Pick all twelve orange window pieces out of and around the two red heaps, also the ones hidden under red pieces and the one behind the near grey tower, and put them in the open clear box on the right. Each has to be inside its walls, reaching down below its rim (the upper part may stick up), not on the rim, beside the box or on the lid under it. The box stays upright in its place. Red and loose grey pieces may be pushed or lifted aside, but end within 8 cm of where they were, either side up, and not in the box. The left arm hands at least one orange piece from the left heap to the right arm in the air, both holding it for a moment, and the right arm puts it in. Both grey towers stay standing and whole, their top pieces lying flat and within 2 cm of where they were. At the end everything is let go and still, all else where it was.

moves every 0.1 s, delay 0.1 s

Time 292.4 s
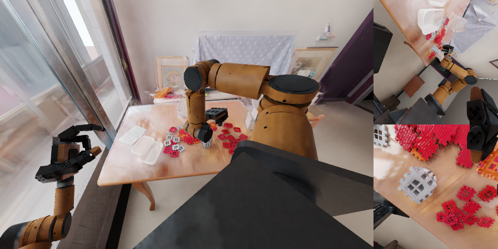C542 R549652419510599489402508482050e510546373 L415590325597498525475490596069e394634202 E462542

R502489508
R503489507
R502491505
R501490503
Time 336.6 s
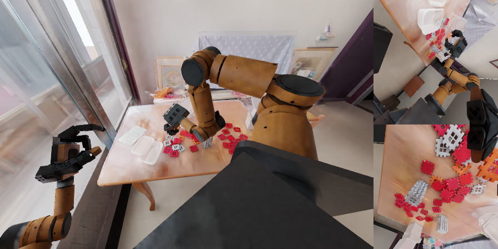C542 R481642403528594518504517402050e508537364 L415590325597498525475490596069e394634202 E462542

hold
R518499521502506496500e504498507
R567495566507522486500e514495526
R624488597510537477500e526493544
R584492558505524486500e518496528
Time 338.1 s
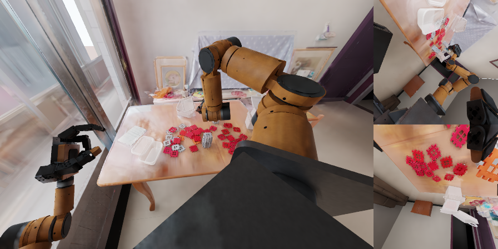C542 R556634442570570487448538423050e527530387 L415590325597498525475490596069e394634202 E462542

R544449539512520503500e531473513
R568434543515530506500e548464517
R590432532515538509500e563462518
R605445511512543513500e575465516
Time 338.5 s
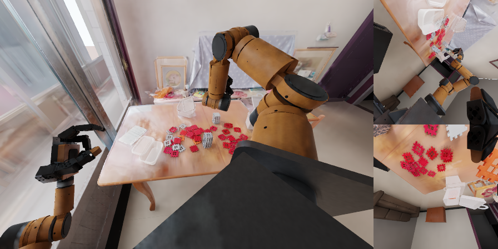C542 R585608458557578475420545461050e545520392 L415590325597498525475490596069e394634202 E462542

R607468488507545518500e584473512
R597495469501545522500e587485508
R576520457496541525500e584498505
R552536453494535525500e575509503
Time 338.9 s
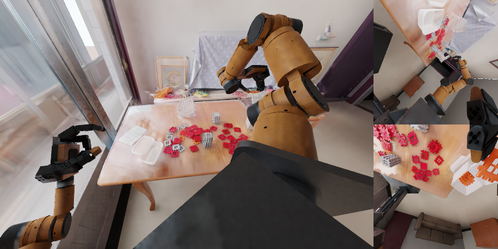C542 R626603445506588454404518523050e578512396 L415590325597498525475490596069e394634203 E462542

R530542457493527523500e561515501
R514537466494519519500e544515499
R504523480497511512500e525510499
R501508494499504504500e509505500
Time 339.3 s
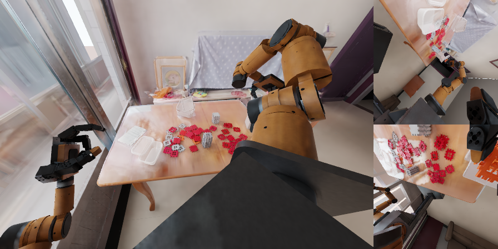C542 R634618431468581450414496550050e598516396 L415590325597498525475490596069e394634202 E462542

hold
hold
hold
hold
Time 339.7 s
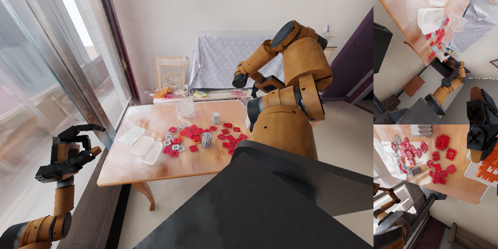C542 R634618431467580450414496551050e600518396 L415590325597498525475490596069e394634202 E462542

R500506499
R500512499
R500510499
R500507499
R500507500
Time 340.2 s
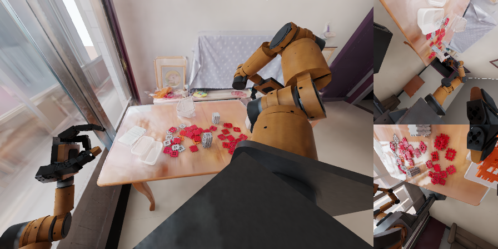C542 R634622431467581451414496551050e599519398 L415590325597498525475490596069e394634202 E462542

R501505500
R501503500
R500502500500500500520
R500501500500500500520
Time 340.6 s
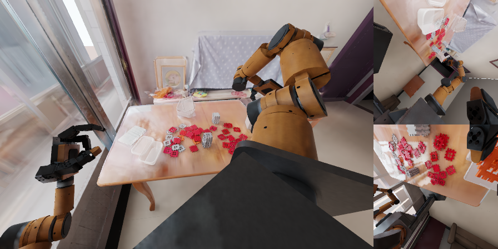C542 R634623431467580450414496551063e599519398 L415590325597498525475490596069e394634202 E462542

R500500500500500500506
hold
hold
hold
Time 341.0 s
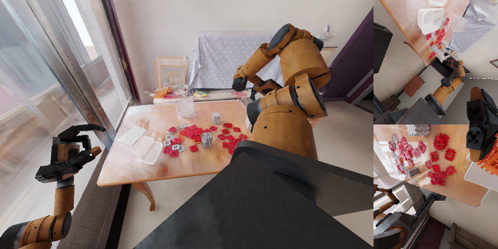C542 R634623431467580450414496551069e599519398 L415590325597498525475490596069e394634202 E462542

hold
R500497500
R500494500
R500490500
R500487500
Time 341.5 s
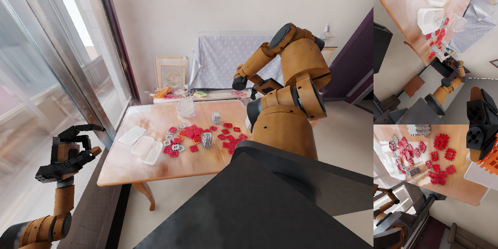C542 R634621431467580450414497551069e599518397 L415590325597498525475490596069e394634202 E462542

R499487501
R499487501
R500486501
R500486500
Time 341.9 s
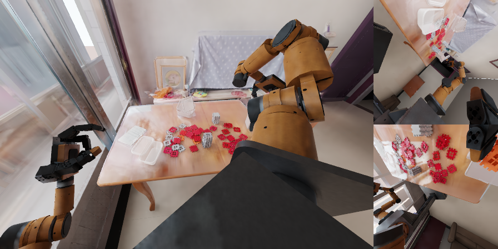C542 R634615431467580450414497551069e600516395 L415590325597498525475490596069e394634202 E462542

R499487500
R499488501
R500493501
hold
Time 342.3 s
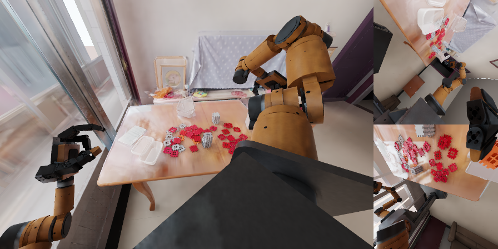C542 R634610431467580450414496551069e601514393 L415590325597498525475490596069e394634202 E462542

hold
hold
R498497503501499499500e497499500
R493489513504495495500e487494500
R484479525507490490500e474489500
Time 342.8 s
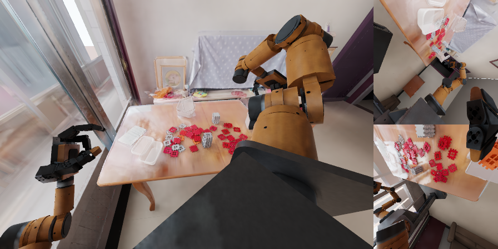C542 R633608433472583452412498548069e596512393 L415590325597498525475490596069e394634202 E462542

R470473534510485486500e461486500
R453473540512479485500e449487500
R433479542511473485500e439491499
R412493538510468486500e431500500
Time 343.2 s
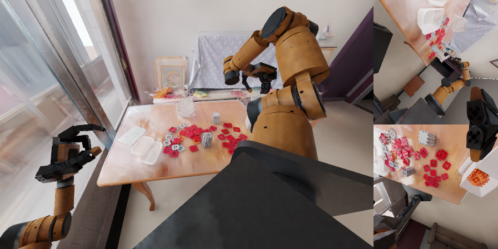C542 R613597451504593464403512520069e577509393 L415590325597498525475490596069e394634202 E462542

R394513526507465489500e428510499
R384535508503463493500e428520498
R382554488498464497500e432528496
R390567466494466500500e440534495
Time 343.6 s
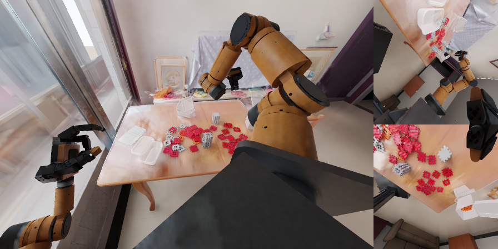C542 R563610456528594480408521468069e549515392 L415590325597498525475490596069e394634202 E462542

R405571451491470503500e449535494
R426565444489477503500e460533493
R448550450490484503500e472527494
R472530468494491502500e485516497
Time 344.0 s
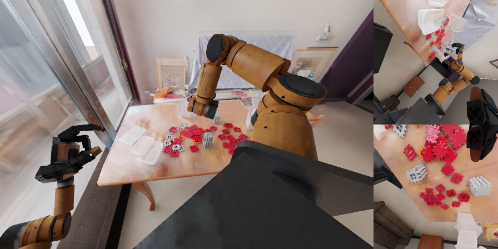C542 R530636435530593478424509435069e531527390 L415590325597498525475490596069e394634202 E462542

R491511488498497501500e495506499
R499502498
hold
hold
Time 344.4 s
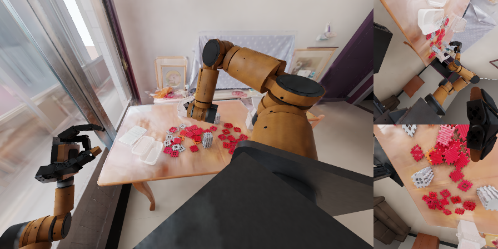C542 R528639432530593477426508433069e526533388 L415590325597498525475490596069e394634202 E462542

hold
R500504499503496498500e493507497
R496513495509486494500e475527487
R488525483513474491500e459549473
R476536465511463492500e454565462
R468543445505459495500e462569455
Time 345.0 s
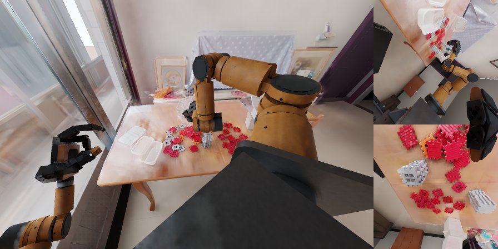C542 R521648425540591507456526414069e515547380 L415590325597498525475490596069e394634202 E462542

R471541436499464498500e474560457
R483529451496476500500e487539471
R495512480498491500500e496515488
R500502497
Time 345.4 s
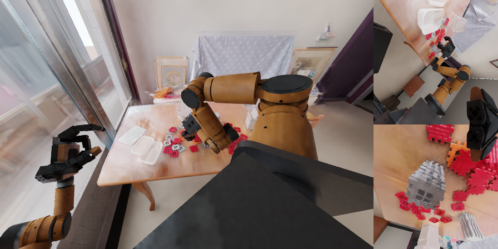C542 R513660407536591519489524404069e506565368 L415590325597498525475490596069e394634202 E462542

hold
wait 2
R498506498
R495511496
R495512495
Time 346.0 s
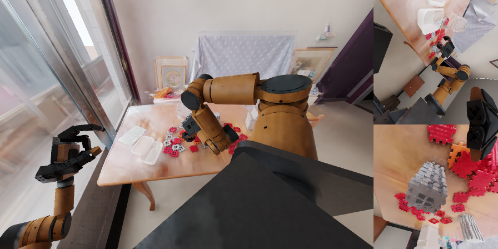C542 R511662406536591519489524404069e506567367 L415590325597498525475490596069e394634202 E462542

R497507497
R499504499
R500505500
R499503506
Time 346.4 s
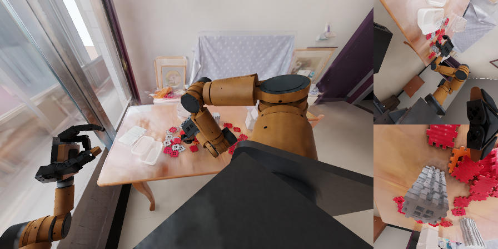C542 R511665405536591519489524404069e506569366 L415590325597498525475490596069e394634202 E462542

R497501511
R497500509
R496499509
R495499512
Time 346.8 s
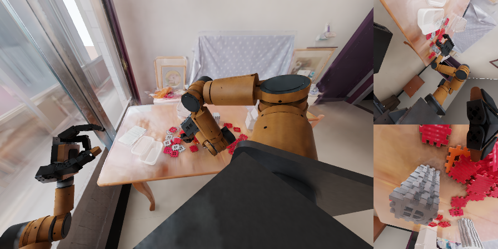C542 R509665409536591519489524403069e507568367 L415590325597498525475490596069e394634202 E462542

R497500509
R497500509
R495500511
R496499509
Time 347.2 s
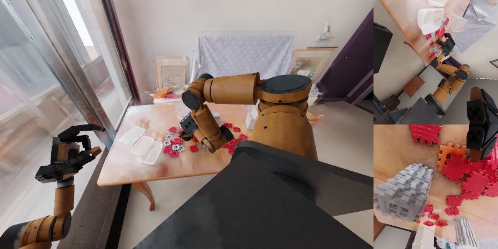C542 R508665413536591519489524404069e507566369 L415590325597498525475490596069e394634202 E462542

R495499510
R494500512
R495500509
R495499509
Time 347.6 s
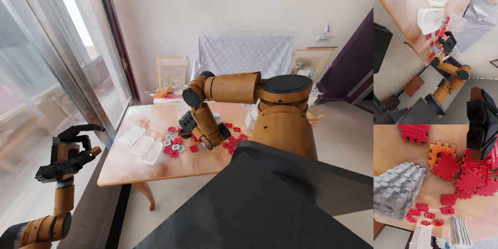C542 R506665417536591519489524404069e508565370 L415590325597498525475490596069e394634202 E462542

R494499512
R495499510
R498496504
R500493501
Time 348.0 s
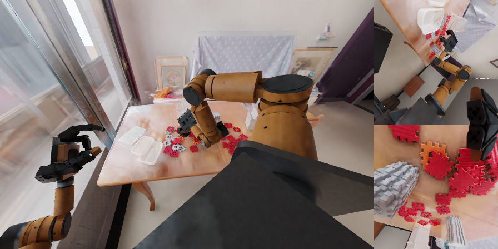C542 R504664421536591519489524404069e508562371 L415590325597498525475490596069e394634202 E462542

R497491498
R493490495
R492489494
R493489494
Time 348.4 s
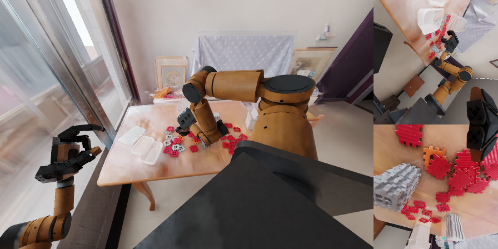C542 R502660419536591519489524404069e508559371 L415590325597498525475490596069e394634202 E462542

R493490494
R493491495
R493491495
R493490494
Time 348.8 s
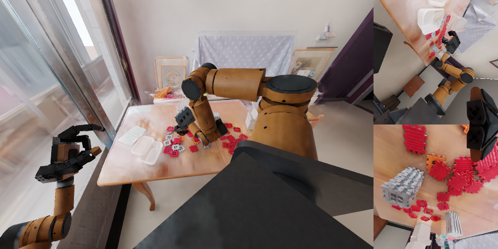C542 R499656417536591519489524404069e507554369 L415590325597498525475490596069e394634202 E462542

R493489494
R493489494
R493490494
R493491495
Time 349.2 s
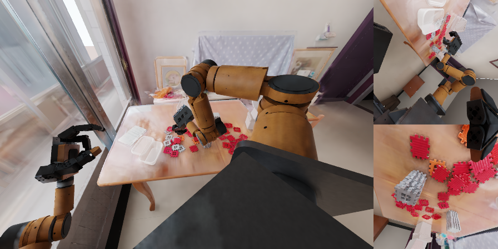C542 R496652414536591519489524404069e507550367 L415590325597498525475490596069e394634202 E462542

R493491495
R493490494
R493489494
R493489494
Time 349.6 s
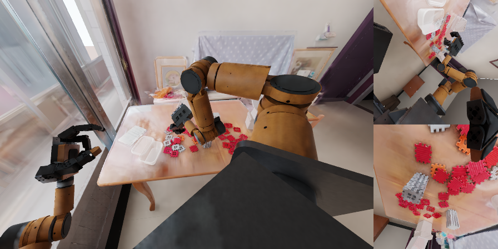C542 R493647412536591519489524404069e506545366 L415590325597498525475490596069e394634202 E462542

R493490494
R493491495
R496489497
R499487499
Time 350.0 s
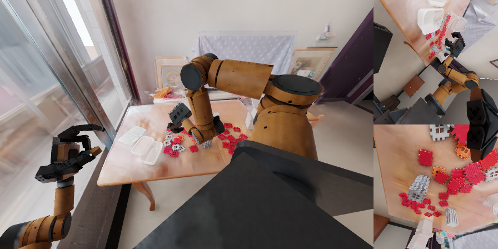C542 R491643410536591519489524404069e507541364 L415590325597498525475490596069e394634202 E462542

R500488500
R500494501
hold
hold
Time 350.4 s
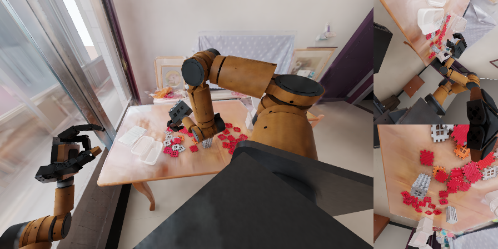C542 R491640410536591519489524404069e507539364 L415590325597498525475490596069e394634202 E462542

hold
R499506502501497500500e498507501
R497520507502491500500e495525502
R497537508503484500500e494544504
R500547501501479499500e496555504
